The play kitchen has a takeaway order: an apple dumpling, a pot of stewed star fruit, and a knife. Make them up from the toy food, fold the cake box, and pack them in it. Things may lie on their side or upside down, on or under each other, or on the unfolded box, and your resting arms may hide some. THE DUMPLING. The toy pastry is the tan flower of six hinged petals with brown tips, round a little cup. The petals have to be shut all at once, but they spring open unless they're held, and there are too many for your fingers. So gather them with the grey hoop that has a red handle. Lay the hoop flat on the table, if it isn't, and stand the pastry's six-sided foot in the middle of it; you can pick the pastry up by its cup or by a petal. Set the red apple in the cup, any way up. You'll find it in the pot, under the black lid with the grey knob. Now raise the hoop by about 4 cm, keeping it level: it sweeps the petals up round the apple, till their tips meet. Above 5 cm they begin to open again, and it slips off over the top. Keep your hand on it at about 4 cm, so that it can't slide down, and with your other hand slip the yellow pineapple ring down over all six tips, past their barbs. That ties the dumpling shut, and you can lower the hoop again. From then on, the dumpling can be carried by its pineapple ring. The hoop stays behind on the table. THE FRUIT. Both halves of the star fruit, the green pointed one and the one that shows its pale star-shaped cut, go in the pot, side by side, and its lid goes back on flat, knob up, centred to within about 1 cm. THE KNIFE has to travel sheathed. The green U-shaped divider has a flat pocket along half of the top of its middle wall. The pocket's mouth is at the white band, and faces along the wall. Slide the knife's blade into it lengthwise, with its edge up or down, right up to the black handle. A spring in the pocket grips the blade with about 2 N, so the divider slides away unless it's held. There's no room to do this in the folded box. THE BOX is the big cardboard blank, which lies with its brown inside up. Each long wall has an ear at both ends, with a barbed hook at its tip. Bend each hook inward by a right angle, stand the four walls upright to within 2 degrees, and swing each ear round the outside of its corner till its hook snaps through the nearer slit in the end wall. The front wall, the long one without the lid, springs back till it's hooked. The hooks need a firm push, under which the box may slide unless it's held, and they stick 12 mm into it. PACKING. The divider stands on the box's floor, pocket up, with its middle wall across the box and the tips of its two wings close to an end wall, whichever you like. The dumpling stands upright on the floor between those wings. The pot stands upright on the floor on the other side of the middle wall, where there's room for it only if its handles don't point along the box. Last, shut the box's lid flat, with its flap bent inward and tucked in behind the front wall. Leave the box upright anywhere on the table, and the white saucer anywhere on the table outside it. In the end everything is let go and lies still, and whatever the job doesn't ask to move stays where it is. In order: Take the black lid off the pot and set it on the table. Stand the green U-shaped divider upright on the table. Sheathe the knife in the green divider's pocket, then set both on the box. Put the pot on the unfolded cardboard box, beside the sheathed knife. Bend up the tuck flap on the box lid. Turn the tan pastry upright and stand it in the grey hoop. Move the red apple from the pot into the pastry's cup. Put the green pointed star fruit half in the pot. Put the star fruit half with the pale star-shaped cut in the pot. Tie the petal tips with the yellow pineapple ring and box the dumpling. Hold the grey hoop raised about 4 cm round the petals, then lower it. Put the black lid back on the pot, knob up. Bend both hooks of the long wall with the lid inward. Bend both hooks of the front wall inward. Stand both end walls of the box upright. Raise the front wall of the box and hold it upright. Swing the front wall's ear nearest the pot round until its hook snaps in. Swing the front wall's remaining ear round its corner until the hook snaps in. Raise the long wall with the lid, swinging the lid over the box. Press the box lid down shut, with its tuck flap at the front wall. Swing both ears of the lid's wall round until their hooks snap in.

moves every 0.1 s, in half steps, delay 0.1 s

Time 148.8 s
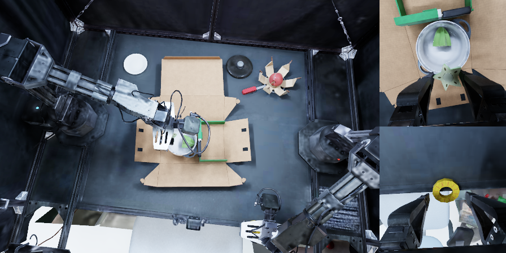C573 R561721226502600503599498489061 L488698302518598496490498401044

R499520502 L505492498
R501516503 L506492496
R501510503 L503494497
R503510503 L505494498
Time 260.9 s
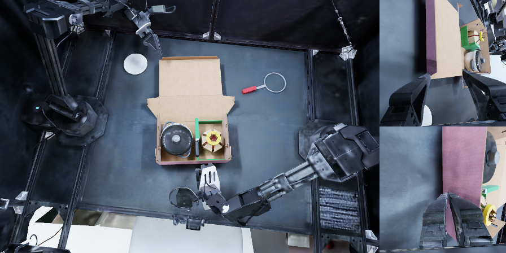C573 R509711273463574556494438578000 L476702383561552440505422438057

R477484515 L515506506
R480484512 L516504504
R480484512 L516504504
R480484512 L516504502
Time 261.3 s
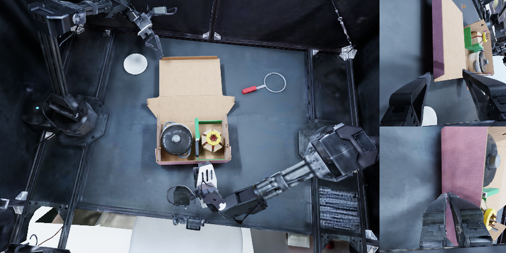C573 R507712275463574556494438578000 L477705385561552440505422438057

R483482511 L514500503
R486480509 L510494502
R489482506 L508490501
R489480506 L508488501
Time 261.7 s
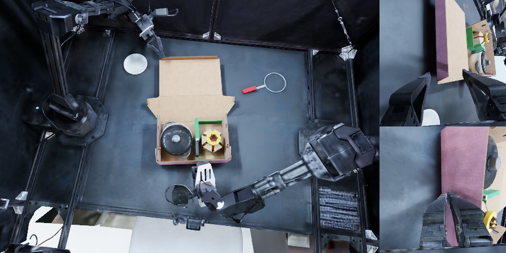C573 R506713275463574556494438578000 L478707385561552440505422438057

R489480506 L508488501
R489478506 L507490498
R489478506 L506490500
R492480505 L505492498
R495484502 L502492501
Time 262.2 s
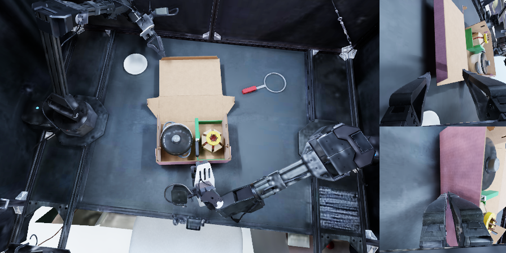C573 R505712276463574556494438578000 L478706385562551440504422437057

R496486500 L503494499
R497486503 L502494501
R495484502 L503494499
R496486500 L503494499
R496486500 L501494498
R497484501 L500494500
R497486501 L500496500
R497486501 L500496500
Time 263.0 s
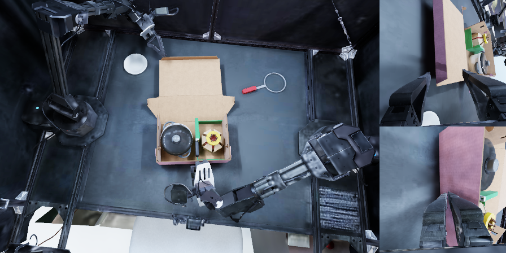C573 R505712276463574556495438578000 L479706385562551440503422437057

R497486501 L500496500
R497486501
R497486501
R497486501
R497488501 L500496500
R497488501 L501496498
R498488499
R497488501
R497488501
R502486505 L512510485
R508488514 L525522475
R508492512 L533530465497500501500
R506494507 L534536462
R505496504 L532542461
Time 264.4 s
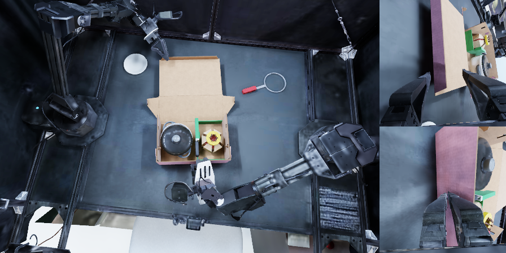C573 R505711277462574556495438578000 L483708382562551441502423437057

R506496502 L532548463
R506494502 L518538475495500502468
R504494501 L506530485495500502468
R504494501 L498522495497500503480
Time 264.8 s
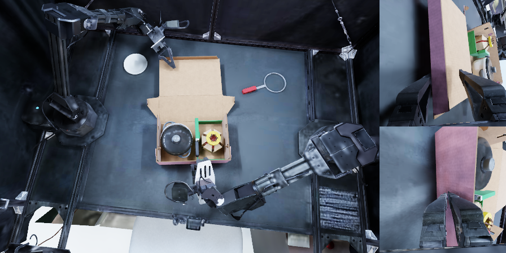C573 R505711277462574556495438578000 L489712376562550440502422437037

R504498501 L496518499
R504498501 L495486490512500502500
R504496501 L496458483528500505500
R504496501 L499456487525500501500
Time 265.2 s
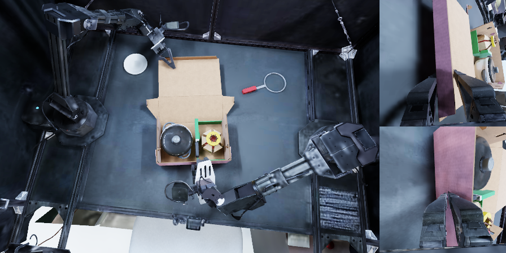C573 R505711277462574556495438578000 L488712376562553442503425434026

R503498503 L502448479529502503500
R503500503 L500444472533500504500
R502496505 L500454477527500502500
R503498503 L500454472529500503500
